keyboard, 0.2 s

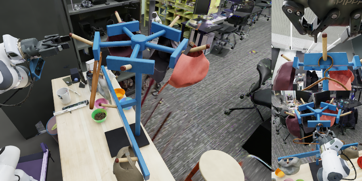R -273 297 628, 97 -10 24, 24 1 -97, 65. Camera 1039, 0 67 75, 100 0 0

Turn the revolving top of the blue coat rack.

> d23 r1 w8
